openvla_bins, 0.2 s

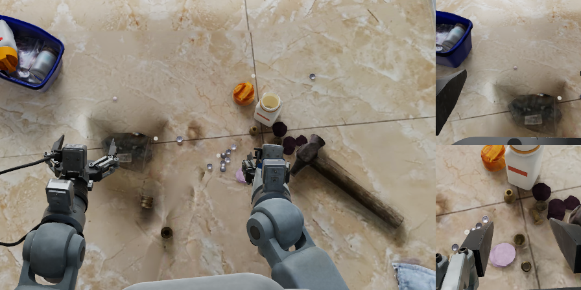R 104 23 1346, 0 -41 91, 100 4 1, 56. L -267 -16 1240, 4 -67 74, 100 7 1, 101. Camera 1447, 0 -24 -97

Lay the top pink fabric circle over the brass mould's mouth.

119 139 142 114 132 142 141 128 128 128 128 128 128 255
